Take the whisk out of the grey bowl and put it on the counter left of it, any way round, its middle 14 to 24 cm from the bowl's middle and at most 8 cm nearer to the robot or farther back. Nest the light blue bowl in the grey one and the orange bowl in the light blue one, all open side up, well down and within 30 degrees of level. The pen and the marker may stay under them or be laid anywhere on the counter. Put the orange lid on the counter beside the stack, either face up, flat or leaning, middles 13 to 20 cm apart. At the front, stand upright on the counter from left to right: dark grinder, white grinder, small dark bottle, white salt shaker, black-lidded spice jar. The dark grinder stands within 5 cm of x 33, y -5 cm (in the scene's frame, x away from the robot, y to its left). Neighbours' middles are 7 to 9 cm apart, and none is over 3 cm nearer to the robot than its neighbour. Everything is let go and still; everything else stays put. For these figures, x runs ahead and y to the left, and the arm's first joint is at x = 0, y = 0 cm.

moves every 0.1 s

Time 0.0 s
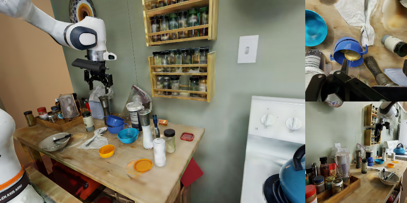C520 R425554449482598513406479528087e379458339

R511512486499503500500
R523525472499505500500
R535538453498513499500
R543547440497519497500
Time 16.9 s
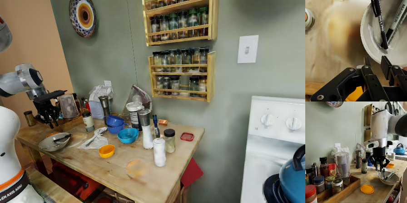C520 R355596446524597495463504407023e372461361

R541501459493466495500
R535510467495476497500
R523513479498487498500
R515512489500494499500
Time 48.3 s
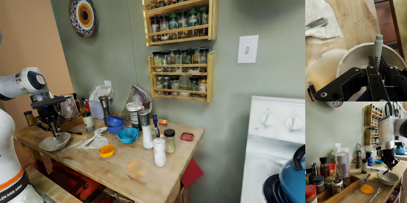C520 R369599426524595478430501428011e368459350

R516475498502512501490
R537473501506524501490
R555476504510534500490
R562490510512542500490
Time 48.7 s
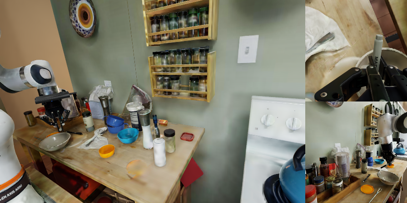C520 R376593427517596478418501443011e367459344

R561504515513547500490
R546518528513548500490
R532527538513548500490
R515535548513548501490
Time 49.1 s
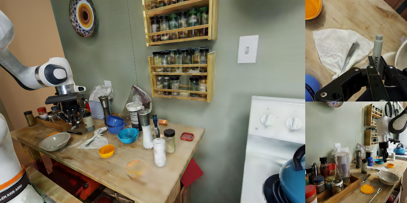C520 R394594433508599487401507492011e370459348

R504539555512549502490
R492542560511547503490
R485544563511544503490
R479544550508533503490
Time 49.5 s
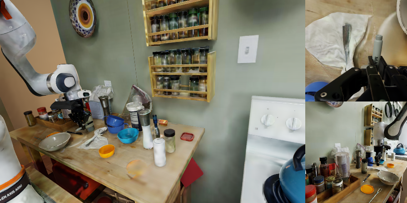C520 R393603447503600497407504536011e380460361

R475544536506524503490
R482540521503513503490
R489536512501506502490
R496528509501502502490
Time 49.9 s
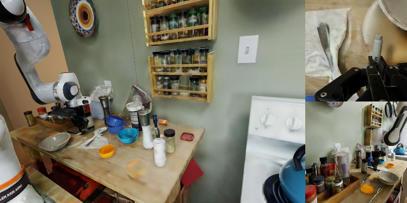C520 R389612451501600499412501548011e387464371

R498522509
R497516509
R496513509
R495510509
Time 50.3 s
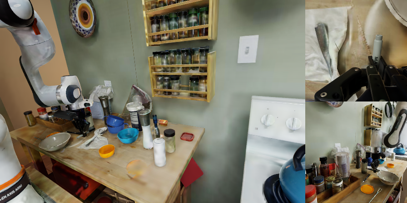C520 R389616451500600499412501548011e389466374

R495508508
R496508508501502500516
R496507508501502500516
R496507507501502500516
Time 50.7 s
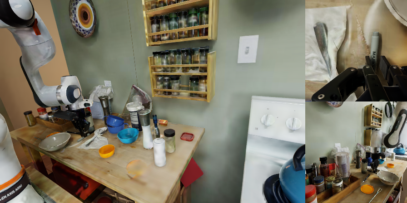C520 R389616452500600499412501548024e390466375

R496507507501502500507
R496508506
R497508506
R497507506
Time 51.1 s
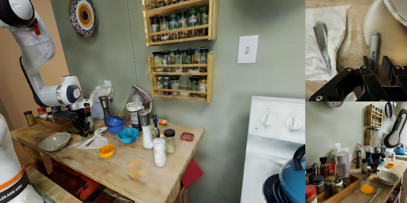C520 R389616452501600499412501548027e390466375

R496507506
R496507507
R496507507
R496507506
R496507506
R496508506
R496508506
R496507506
R496507506
R496507506
R496507506
R496507506
R497507506
R498506505
